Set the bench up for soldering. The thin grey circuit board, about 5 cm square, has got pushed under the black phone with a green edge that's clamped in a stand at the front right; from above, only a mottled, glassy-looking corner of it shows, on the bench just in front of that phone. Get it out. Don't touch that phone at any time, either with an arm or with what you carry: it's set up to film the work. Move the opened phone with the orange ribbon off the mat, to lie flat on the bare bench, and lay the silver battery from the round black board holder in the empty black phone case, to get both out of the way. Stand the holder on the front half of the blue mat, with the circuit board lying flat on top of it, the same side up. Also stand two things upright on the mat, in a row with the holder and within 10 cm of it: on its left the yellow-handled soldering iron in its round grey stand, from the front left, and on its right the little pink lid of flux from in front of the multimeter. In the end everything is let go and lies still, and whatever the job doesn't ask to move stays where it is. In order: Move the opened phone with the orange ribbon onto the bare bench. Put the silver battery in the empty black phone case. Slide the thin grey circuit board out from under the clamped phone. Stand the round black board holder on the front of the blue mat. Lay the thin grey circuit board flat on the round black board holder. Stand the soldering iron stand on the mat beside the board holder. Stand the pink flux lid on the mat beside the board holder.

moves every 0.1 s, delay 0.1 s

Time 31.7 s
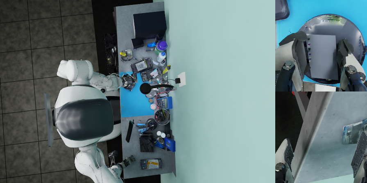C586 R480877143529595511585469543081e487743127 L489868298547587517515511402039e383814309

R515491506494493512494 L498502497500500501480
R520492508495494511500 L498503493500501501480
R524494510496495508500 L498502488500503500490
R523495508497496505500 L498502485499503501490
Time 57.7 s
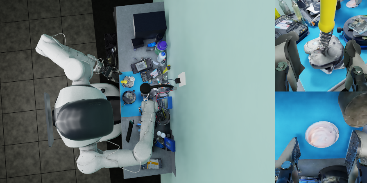C586 R524875250503600501600497504064e509771182 L471847301589515456454523414057e368776338

R499506499
R499504500
R500503500
R499502500
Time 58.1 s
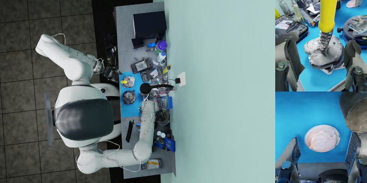C586 R524876249503600500600497504064e509772182 L471847301589515456454523414057e368776338

R499502499500499500470
R499502499500499500470
R499501499500500500483
R499501500500500500491
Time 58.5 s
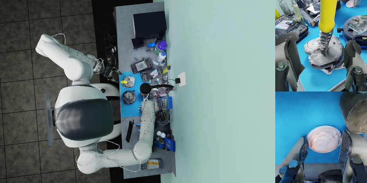C586 R524877250503600501600497505044e508772182 L471847301589515456454523414057e368776338

R499501500500500500491
R500501499500500500491
R500495499
R500488500
R501485500
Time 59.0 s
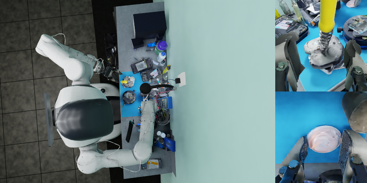C586 R523876249503600500600497505044e509772182 L471847301589515456454523414057e368776338

R503484501
R503490501
R503495501
R502498500
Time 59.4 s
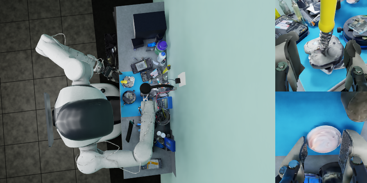C586 R523872249503600500600497505044e509770181 L471847301589515456454523414057e368776338

R502498500
R503498500
R503498500
R502498500
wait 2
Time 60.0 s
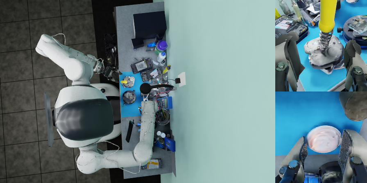C586 R524872249503600500600497505044e509769181 L471847301589515456454523414057e368776338

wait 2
R495500500
R489500499
R481500498
R477500497
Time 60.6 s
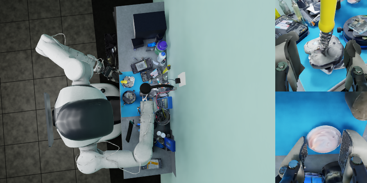C586 R521871249503600501600497504044e509769180 L471847301589515456454523414057e368776338

R472500497
R470500497
R469500497
R469500496e499507494
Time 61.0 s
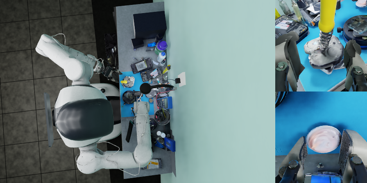C586 R510871248503600501600497504044e509769178 L471847301589515456454523414057e368776338

R469500496e499509494
R466501497
R470501498
R473502498
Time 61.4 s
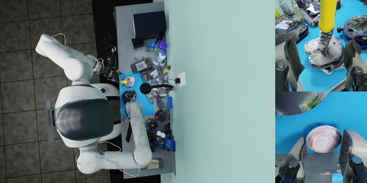C586 R498871247504600501600496504044e509771177 L471847301589515456454523414057e368776338

R480507498
R485510499
R492511499
R495510500
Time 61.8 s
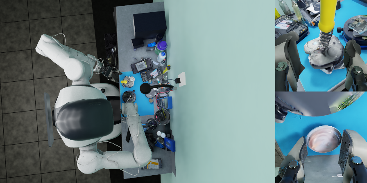C586 R492873246503600500600497504044e509773177 L471847301589515456454523414057e368776338

R497508500
R497507501
R498505501
R498504500
